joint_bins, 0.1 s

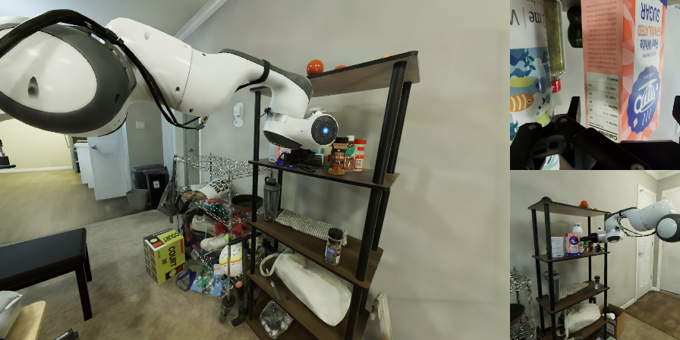R joints -5 43 -4 -60 97 124 -102, 905 59 115, 66 74 -9, -75 67 0, 87. Camera 289 -379 124, 67 71 -20, 73 -68 5

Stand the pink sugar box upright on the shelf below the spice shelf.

128 128 128 127 128 128 128 255
